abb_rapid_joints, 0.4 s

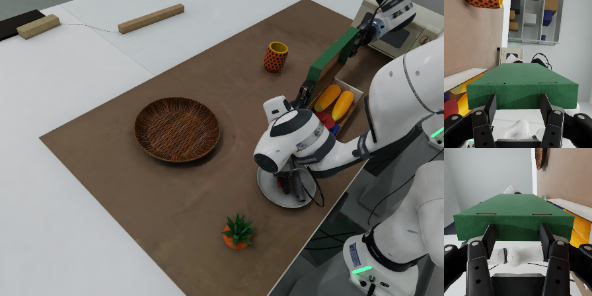R joints 27 13 -34 -137 91 85 -52, 476 -148 175, 4 100 0, -9 0 -100, 57. L joints 23 2 -14 -149 -89 91 54, 444 213 179, 21 -98 -3, 9 -1 100, 59. Camera 237 973 761, 33 -52 -79, -74 -66 13
T_ROB_R: MoveAbsJ [27.4,12.7,-34.0,-136.7,90.8,85.0,-51.9], vmax, fine, tool0;
T_ROB_R: g_MoveTo 56.6;
T_ROB_L: MoveAbsJ [23.4,2.1,-13.5,-148.9,-89.0,91.0,54.4], vmax, fine, tool0;
T_ROB_L: g_MoveTo 59.0;

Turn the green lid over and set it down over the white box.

T_ROB_R: MoveAbsJ [25.2,15.2,-29.5,-129.7,77.8,80.1,-81.0], vmax, fine, tool0;
T_ROB_R: g_MoveTo 56.9;
T_ROB_L: MoveAbsJ [22.7,3.9,-14.5,-142.3,-73.3,86.2,81.3], vmax, fine, tool0;
T_ROB_L: g_MoveTo 58.9;
